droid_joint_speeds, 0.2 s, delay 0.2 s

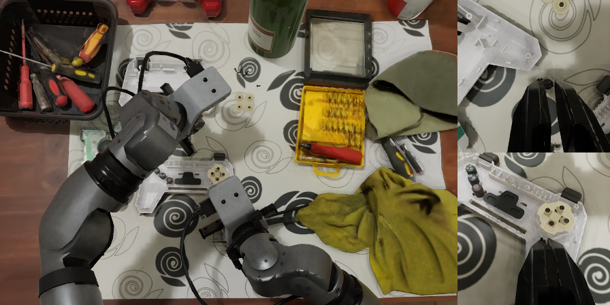R joints -29 -16 35 -30 65 63 -51, 259 21 16, 63 40 -66, 53 -85 -1, 0. L joints -80 33 -50 23 -27 78 -39, 368 64 38, 24 -29 -93, -77 -63 0, 9. Camera 163 5 812, 20 1 -98, 4 -100 0

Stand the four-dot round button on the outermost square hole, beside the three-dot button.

[0.00, 0.00, 0.00, 0.00, 0.00, 0.00, 0.00, 1.00, 0.04, 0.69, -0.42, -0.22, 0.27, -1.48, -0.85, 0.92]
